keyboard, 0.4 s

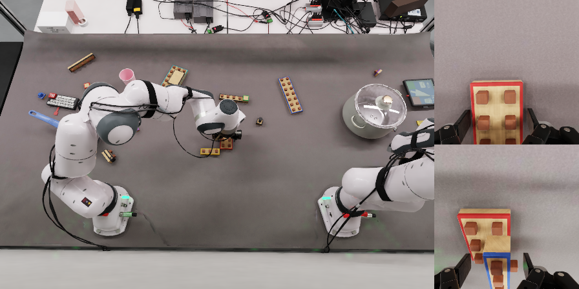R 819 1172 231, 0 86 -50, 100 2 2, 70. L 35 1202 460, 1 100 -1, 100 -1 -3, 76. Camera 1214, -1 94 34, 100 1 0

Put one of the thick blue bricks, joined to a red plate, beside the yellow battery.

R> x4 L> x1
